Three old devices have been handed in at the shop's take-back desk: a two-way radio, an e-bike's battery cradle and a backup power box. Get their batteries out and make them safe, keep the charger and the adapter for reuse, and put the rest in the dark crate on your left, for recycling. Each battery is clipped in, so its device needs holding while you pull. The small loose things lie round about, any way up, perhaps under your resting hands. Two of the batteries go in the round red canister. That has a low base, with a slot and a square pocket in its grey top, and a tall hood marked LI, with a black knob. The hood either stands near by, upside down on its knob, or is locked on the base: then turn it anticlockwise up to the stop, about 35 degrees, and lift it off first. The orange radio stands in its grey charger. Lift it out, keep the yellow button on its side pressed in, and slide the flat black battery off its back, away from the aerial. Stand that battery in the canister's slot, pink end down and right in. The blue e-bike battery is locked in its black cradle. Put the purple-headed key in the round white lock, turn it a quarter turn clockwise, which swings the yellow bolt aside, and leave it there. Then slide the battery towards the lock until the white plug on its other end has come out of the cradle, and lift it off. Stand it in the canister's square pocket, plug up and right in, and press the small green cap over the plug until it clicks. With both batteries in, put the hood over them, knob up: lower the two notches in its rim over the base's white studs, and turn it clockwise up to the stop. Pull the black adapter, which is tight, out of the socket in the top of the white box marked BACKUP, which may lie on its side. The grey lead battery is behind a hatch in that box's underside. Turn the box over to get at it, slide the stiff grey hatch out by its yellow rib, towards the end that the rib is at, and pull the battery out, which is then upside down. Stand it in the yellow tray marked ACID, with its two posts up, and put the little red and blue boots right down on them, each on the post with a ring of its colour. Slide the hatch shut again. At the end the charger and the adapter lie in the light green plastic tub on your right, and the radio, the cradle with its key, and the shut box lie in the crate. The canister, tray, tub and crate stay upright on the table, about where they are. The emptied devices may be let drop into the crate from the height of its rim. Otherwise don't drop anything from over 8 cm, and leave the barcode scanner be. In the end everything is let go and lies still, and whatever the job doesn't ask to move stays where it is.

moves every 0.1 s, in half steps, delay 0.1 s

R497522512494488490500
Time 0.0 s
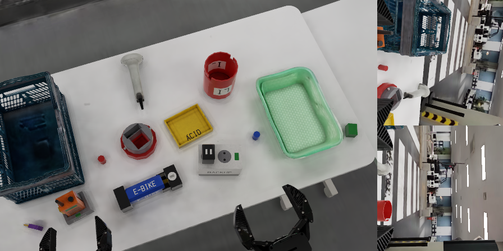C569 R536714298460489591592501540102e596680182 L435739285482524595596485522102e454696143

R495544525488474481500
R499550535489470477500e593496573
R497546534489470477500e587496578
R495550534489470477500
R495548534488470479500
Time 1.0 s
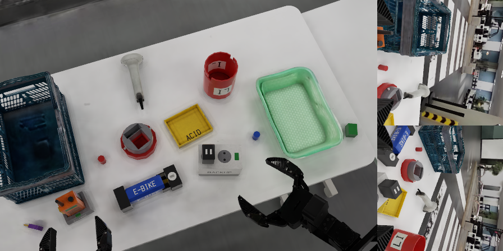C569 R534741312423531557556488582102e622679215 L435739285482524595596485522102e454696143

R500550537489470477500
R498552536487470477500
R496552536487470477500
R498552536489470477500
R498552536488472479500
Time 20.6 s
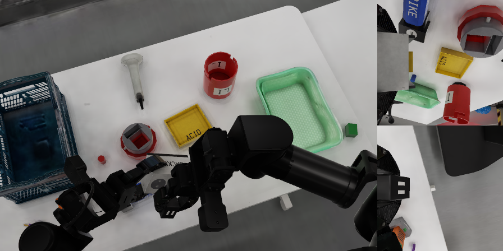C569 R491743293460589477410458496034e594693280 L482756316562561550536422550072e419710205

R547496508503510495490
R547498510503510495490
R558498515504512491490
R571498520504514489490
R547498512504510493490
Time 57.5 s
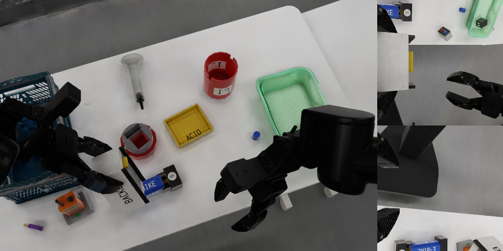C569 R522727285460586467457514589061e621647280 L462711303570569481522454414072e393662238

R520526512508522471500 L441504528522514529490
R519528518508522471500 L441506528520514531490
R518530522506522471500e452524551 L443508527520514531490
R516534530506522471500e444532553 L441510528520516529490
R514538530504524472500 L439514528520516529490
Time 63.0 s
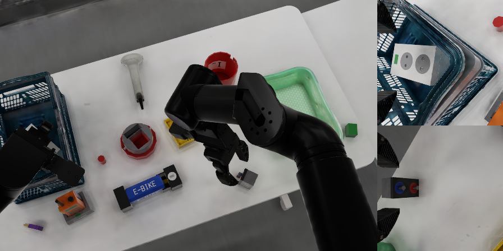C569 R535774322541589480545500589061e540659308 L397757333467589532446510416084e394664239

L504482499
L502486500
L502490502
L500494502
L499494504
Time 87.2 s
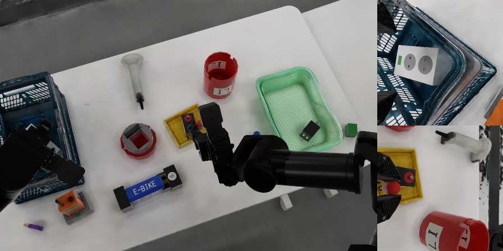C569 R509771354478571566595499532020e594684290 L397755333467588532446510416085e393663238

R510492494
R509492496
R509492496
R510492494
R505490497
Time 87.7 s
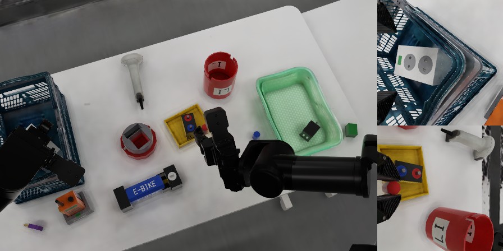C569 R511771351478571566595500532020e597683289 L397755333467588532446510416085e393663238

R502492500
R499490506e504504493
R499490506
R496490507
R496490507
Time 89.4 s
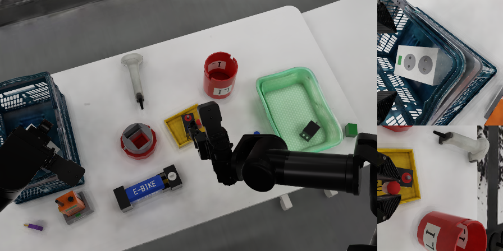C569 R507771357478571567595499532020e592685290 L397755333467588532446510416085e393663238

R471498529
R477498524
R487498514
R489500512
R489502512
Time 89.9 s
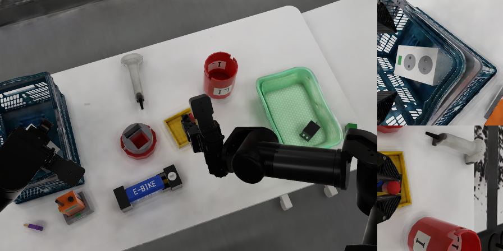C569 R502772361478571567595499532020e587686292 L397755333467588532446510416085e393663238

R487502514
R487502514
R487502514
R487502512
R490500508
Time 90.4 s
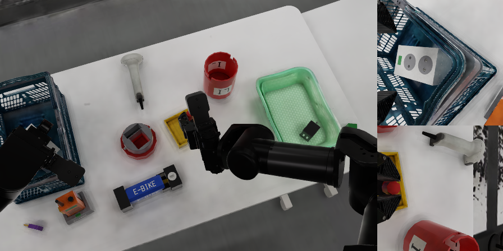C569 R500773364478571567595499532020e584687293 L397755333467588532446510416085e393663238

R495498503
R498498502
R498498502
R498498502
R498498502
R498498502
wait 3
R498500502500502502490
R496500501
R498502502
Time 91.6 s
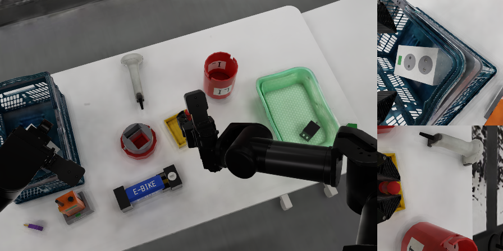C569 R499772364477571567595500531020e583687293 L397755333467588532446510416085e393663238

R500506500
R502508498
R500510498
R500514498
R500514498
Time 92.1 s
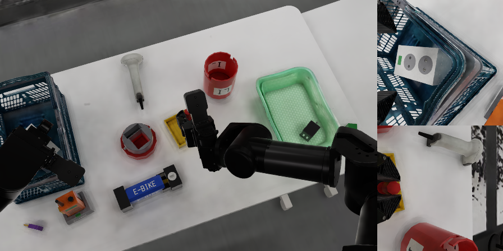C569 R499774365477570567595501531020e582688293 L397755333467588532446510416085e393663238

R501512496
R503510495
R504510493
R504510493
R504510493
R504510493
R504510493
R504508493
R504508493
R504510493
R504508493
R504508493
R504508493
R504492493
R504474493
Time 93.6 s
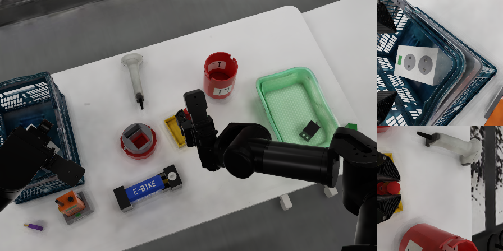C569 R498774365477570567595501531020e583688292 L397755333467588532446510416085e393663238

R518474481
R527474477
R535486469
R531492468
R526494475
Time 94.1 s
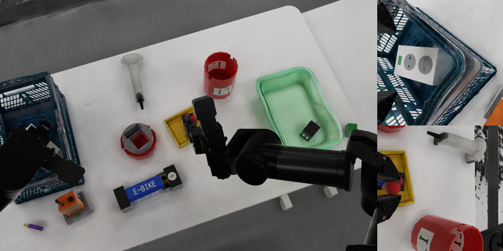C569 R505771358478571567595500531020e590685291 L397755333467588532446510416085e393663238

R513494486
R510494490
R512492492
R516494491
R512494492
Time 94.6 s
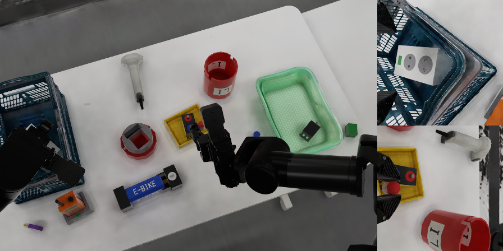C569 R509771354478571567595500532020e595684289 L397755333467588532446510416085e393663238

R510494492
R510494494
R511494494
R509494498
R504494501
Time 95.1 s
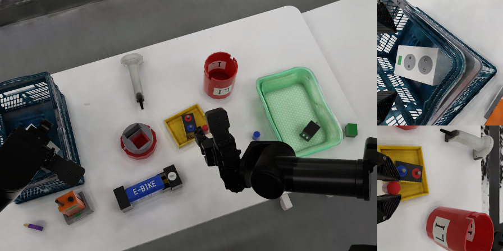C569 R512771351478571567595500532020e597684288 L397755333467588532446510416085e393663238

R499492504
R499492504
R499494504
R499494504
R499496504
R499496504
R500496502
hold
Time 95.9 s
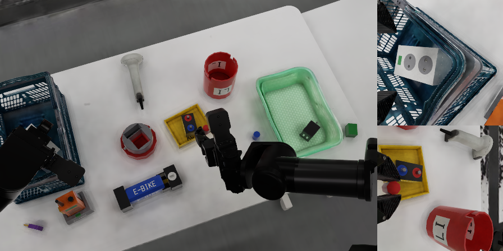C569 R512770351478571567595500531020e597684288 L397755333467588532446510416085e393663238

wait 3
R481502521
R464502535
R467500530
R475502523500498498490
R477504524
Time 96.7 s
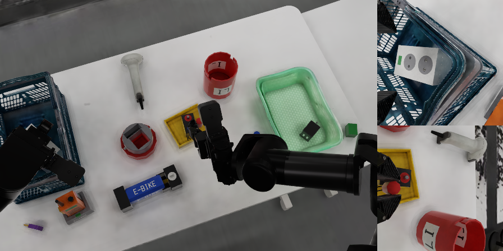C569 R507770357478571567595500531020e592685290 L397755333467588532446510416085e393663238

R473502523
R479502520
R488504510
R488504508
R489508506
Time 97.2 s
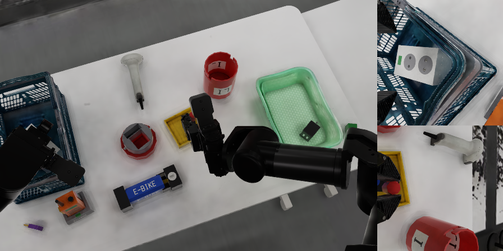C569 R502771362478570567595499532020e587686292 L397755333467588532446510416085e393663238

R486508507
R488508508
R488508508
R488508508
R493506503
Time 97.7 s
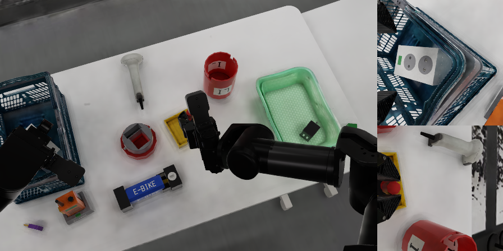C569 R500772364478570567595499532020e584687293 L397755333467588532446510416085e393663238

R496502499
R497502497
R497502497
R497502497
R497502497
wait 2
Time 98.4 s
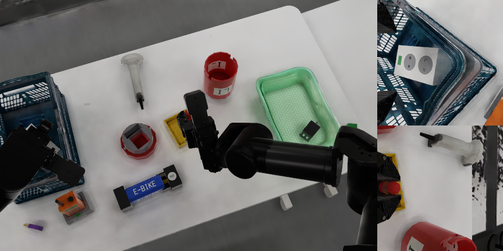C569 R499772364478571567595499532020e583687293 L397755333467588532446510416085e393663238

hold
R500504500
R500506500
R500506498
R500508498
R501510496
R503512497
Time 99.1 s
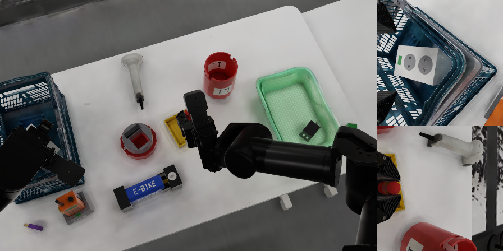C569 R499773364478570567595500532020e583687293 L397755333467588532446510416085e393663238

R500514498
R500516500
R500512498
R503512495
R506512493
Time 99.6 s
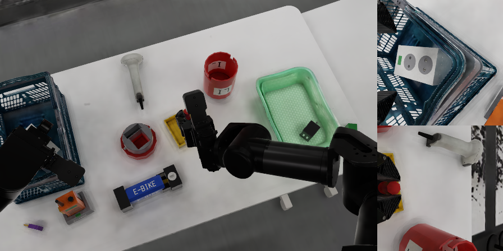C569 R498774365477570568595500532020e582688293 L397755333467588532446510416085e393663238

R506512493
R506510493
R506510493
R503506495
hold
hold
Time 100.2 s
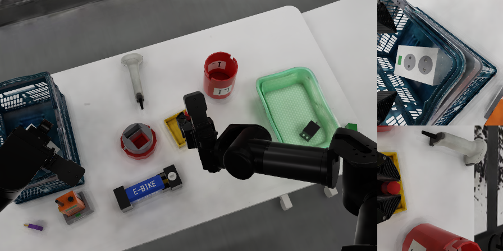C569 R499775365478571567595500532020e582688293 L397755333467588532446510416085e393663238

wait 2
R500504498
R503510497
R503514497
R500510498
R500506498
R501506496
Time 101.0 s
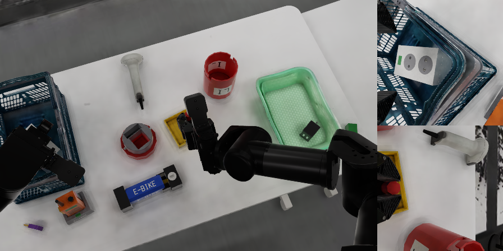C569 R499776364478570568595500532020e582689292 L397755333467588532446510416085e393663238

R501506496
R501506496
R501506496
R501506496
R501506496
R501506496
R501506496
R501506496
R501506496
R501506496
R500504498500500500515
R498502502500500500515
R510474473498502500513
R520442447498502502506
R540452455495514503508
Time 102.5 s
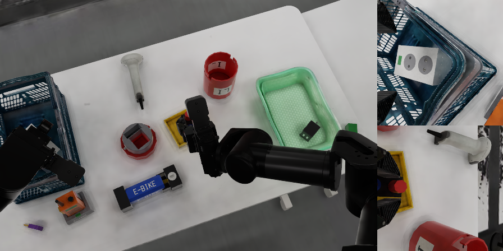C569 R502773359479572567595499531033e585688291 L397755333467588532446510416085e393663238

R555478473493526503507
R539492490495520503505
R542496493495522503500
R560498495491530502500
R544500497494522501500
